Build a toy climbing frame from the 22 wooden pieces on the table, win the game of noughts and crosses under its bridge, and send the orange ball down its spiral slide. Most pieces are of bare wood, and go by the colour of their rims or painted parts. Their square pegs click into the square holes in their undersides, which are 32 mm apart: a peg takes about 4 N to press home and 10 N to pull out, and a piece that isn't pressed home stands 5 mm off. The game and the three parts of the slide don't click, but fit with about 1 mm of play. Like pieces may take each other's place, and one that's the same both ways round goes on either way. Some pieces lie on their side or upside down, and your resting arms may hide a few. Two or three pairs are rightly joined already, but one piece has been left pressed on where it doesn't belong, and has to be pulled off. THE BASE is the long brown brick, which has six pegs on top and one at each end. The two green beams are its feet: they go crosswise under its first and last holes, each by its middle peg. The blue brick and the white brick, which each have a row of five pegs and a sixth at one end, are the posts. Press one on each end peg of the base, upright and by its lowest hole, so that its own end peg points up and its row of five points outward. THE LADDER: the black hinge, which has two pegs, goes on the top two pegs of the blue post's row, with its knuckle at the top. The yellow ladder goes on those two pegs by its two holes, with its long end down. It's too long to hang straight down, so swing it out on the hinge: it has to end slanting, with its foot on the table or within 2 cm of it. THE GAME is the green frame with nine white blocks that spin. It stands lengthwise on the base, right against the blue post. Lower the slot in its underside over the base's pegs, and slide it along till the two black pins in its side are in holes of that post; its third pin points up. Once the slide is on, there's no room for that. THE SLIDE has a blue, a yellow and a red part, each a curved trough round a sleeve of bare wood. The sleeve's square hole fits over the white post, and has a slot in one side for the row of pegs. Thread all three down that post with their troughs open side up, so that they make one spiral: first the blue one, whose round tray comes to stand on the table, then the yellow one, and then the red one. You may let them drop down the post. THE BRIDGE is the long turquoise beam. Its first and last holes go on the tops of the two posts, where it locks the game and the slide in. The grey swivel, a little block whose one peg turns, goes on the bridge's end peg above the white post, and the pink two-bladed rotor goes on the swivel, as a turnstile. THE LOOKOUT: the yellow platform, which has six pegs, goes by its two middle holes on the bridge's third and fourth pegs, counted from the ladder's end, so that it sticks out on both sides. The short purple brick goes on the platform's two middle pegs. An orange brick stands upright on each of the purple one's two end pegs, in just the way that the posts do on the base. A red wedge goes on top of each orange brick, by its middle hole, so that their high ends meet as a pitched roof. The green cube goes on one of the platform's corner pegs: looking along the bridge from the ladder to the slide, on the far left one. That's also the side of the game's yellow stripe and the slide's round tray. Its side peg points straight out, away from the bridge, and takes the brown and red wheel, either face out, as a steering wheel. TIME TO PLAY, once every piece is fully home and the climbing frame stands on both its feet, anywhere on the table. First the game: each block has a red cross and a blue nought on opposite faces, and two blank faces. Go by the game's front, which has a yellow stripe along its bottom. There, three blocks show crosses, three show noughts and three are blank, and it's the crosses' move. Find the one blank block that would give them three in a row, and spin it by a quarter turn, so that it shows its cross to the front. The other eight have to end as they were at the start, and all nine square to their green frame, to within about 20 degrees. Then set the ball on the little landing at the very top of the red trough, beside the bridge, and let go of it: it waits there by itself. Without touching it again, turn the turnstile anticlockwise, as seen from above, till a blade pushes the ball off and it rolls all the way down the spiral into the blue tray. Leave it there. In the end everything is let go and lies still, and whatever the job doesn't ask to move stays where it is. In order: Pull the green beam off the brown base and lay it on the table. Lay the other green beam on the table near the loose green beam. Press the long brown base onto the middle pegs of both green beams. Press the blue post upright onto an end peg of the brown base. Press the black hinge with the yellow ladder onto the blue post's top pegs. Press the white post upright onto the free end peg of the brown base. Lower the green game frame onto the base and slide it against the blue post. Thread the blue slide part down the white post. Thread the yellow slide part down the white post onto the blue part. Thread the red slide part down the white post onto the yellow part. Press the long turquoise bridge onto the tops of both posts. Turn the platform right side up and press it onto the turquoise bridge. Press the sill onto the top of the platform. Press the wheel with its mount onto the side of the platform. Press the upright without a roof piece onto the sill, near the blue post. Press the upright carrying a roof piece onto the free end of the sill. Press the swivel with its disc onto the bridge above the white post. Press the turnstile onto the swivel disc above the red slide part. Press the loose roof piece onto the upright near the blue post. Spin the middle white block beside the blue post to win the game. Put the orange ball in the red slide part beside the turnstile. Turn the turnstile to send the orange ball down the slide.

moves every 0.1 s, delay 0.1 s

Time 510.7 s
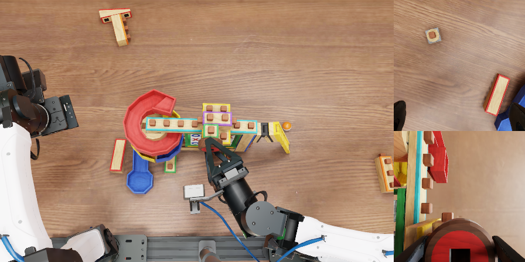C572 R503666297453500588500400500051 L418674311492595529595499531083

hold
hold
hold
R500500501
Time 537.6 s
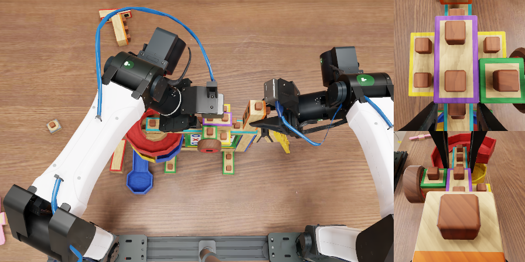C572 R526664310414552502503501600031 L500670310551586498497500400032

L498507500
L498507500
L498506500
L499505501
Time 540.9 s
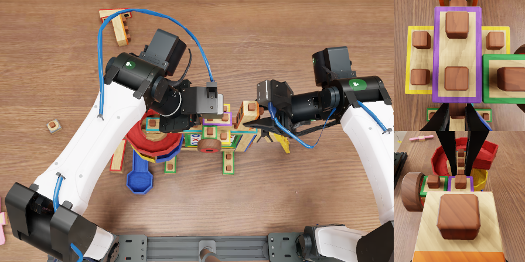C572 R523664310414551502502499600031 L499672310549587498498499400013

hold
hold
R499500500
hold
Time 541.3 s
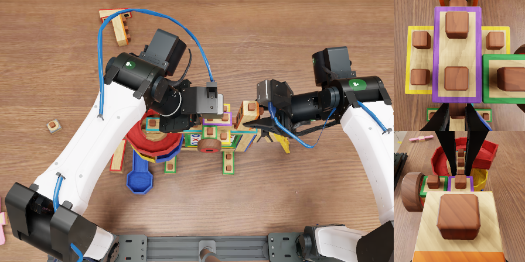C572 R523664310414551502502500600031 L499672311549587498498499400013

hold
hold
R499500500
hold
hold
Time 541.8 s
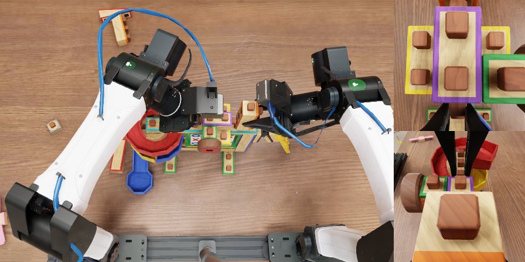C572 R522664310414551502502500600031 L499672311549587498498499400013

hold
R499500500
hold
hold
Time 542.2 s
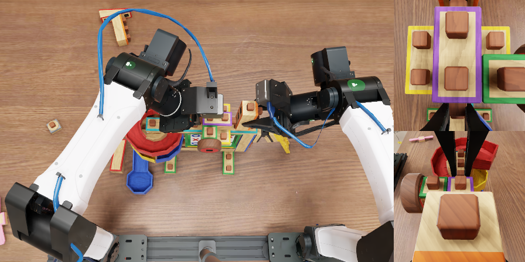C572 R522664310414551502502500600031 L499672311549587498498499400013

R499499500
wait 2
R496499500
R494499501
R495499500
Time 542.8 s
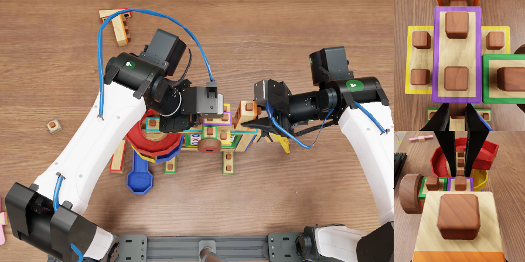C572 R521664310414551502502499600031 L499672311549587498498499400013

R498499500
hold
hold
hold
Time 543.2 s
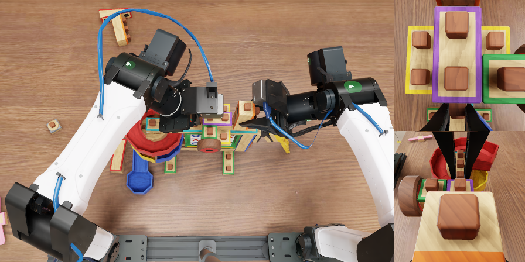C572 R521664310414552502502500600031 L499672311549587498498499400013

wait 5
R492494496500497505490 L510493497500502495490
R484490493499495508490 L519487494501505490490
R481486490499493511490 L526481491501507486490
R480481487498492513490 L533475488501510482490
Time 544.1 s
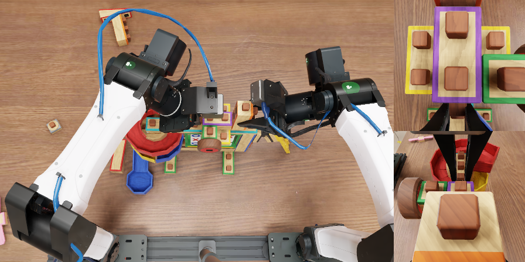C572 R520664310414551502502499600031 L499672311549587498498499400013

R480480486498491514490 L536473487500510480490
R479478485498490515490 L538471486500511479490
R479478485498490515490 L537471486500511479490
R479478485498490515490 L537471486500511479490
R487487491499494510490 L530476489500508483490
R494495497499498504490 L523481492501506487490
R495495496499498504490 L523481492501506487490
R499499499499499501490 L517486495501504490490
R503503501499501499490 L511490498501502493490
R503504501 L510490498501502494490
R502502501 L505491501502501496490
R501502500 L501492503503500497490
R500501500500500500490 L499493505504499499490
R500500500 L496494507505498500490
L496494506505498500490
L498496504503499500490
L499497501502500500490
L501499499500500500490
L501500498
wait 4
R500500500500500501523
R500500500500500501523
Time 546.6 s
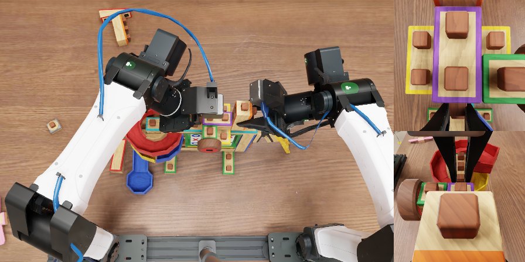C572 R519664310414551502502500600032 L499672311549587498498499400013

R500501500500500500519
R501503500
R502503501
R502503501
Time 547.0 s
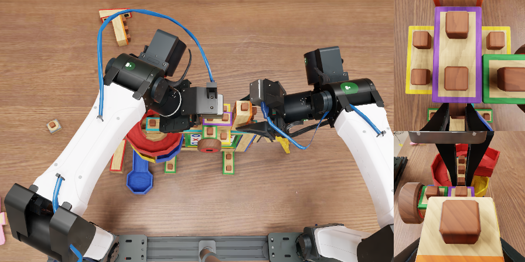C572 R519663310413550501501499600053 L499672311550587499498499400013

R502503501
R502503501
R502503501
R502502501
R501502501
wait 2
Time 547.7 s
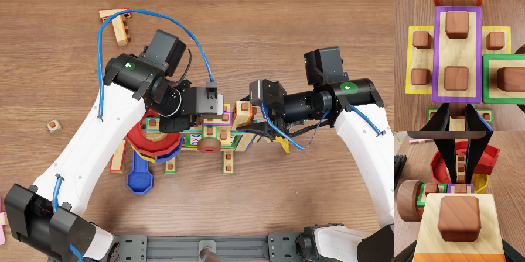C572 R519664310414551502502499600053 L499672311550587499498499400013

hold
hold
L500500500499500500519
L500500500499500500519
L500500501500500499515
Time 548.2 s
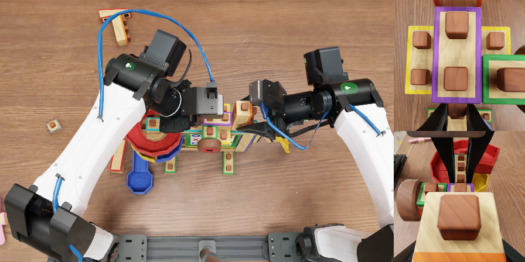C572 R519664310414551502502499600053 L499672310550587499499499400023

L499499502
hold
L500498502
R512494502499501501500 L493485503
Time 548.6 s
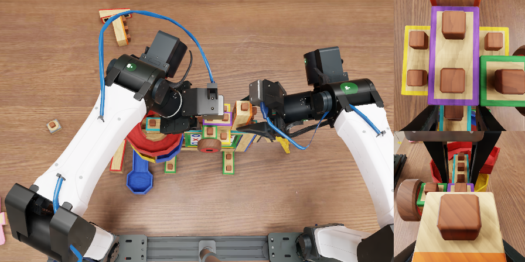C572 R519664310414551502502499600053 L499672310549587498499498400031

R524488504498501501500 L487473505502501499500
R534486507499503498500 L482466521506496499500
R535485513503504496500 L480469534508491500500
R526489511505502495500 L484481530506491501500
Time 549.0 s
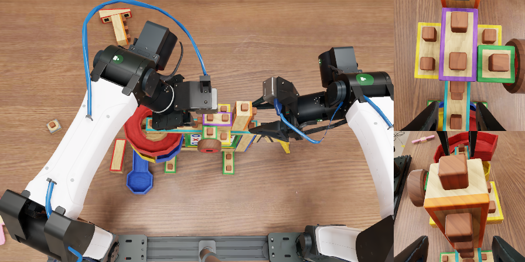C572 R527663309415553501507510599053 L495664311550587500502499400031

R522494510503505493500 L486493535506488502500
R520497509500508491500 L488499542506484503500
R518497507498510491500 L488501542506483503500
R520500506495512490500 L486503545506481503500
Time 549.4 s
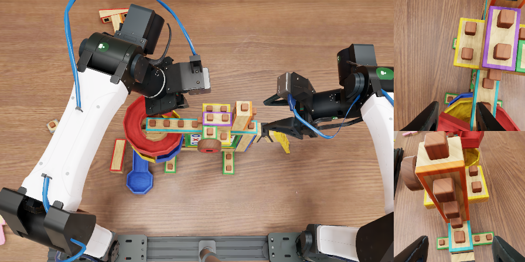C572 R533662311418557505512509599053 L492661319550586508511503401031

R522503506493515490500 L484504547505478503500
R519503506494513491500 L485503541504481503500
R520506505492514491500 L483510539502480503500
R522508505491516491500 L481514541502478503500
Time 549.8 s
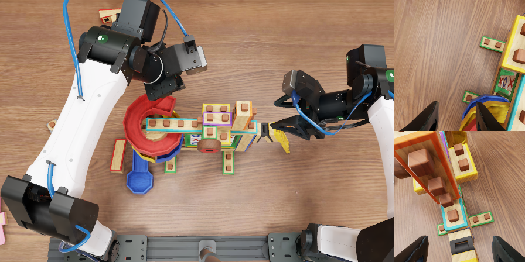C572 R539665312425566509526516595053 L489664332545587521530508405031

R520507504492514492500 L482514536501480503500
R520507502492515492500 L480521534499479503500
R522507502491517491500 L479525537500478503500
R520506502493515492500 L480524532499480503500
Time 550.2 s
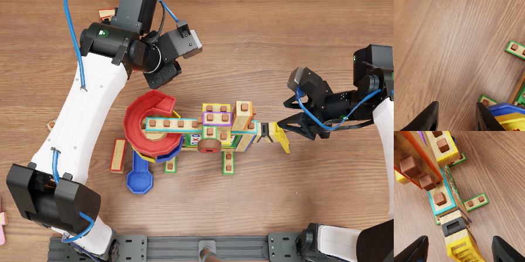C572 R545668313433573513540521589053 L486667342541586532546511412031

R522506503493517492500 L477528531498478503500
R524507503492518492500 L476528534500477502500
R521505502493516493500 L478524530500480502500
R522505502493517492500 L475527529499478502500
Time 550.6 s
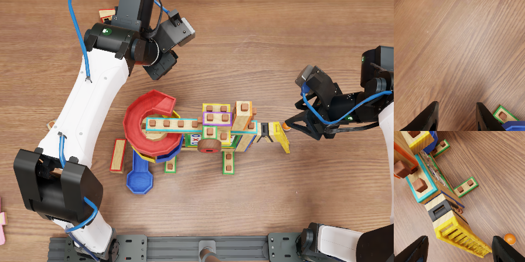C572 R551670314441579518555523580053 L482673352534585540562511422031

R525505502493519492500 L474528532500476501500
R522504501494516493500 L476525527500479502500
R523505501494518493500 L473529526499478501536
R525505501494519492500 L472529529500476501536
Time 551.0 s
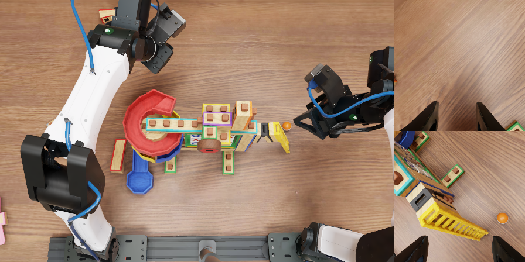C572 R556671314449583520567524570053 L477679359528585545574511434031

R522503500495516493500 L474525524500480501516
R524503500495518493500 L472528523500478501500
R527503500495521492500 L470529526502476500500
R522502500496517493500 L473524521501480501500
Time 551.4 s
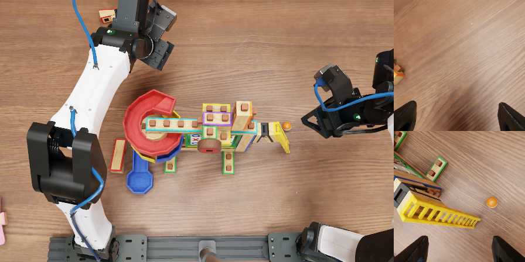C572 R563673315459588523580523555053 L472685367520583552586511450066

R523502499496519493500 L470528519500478500500
R527503499496521493500 L467528522502476500500
R532502498495525492500 L463532525504472499500
R534501497495526491500 L459536523503471498500
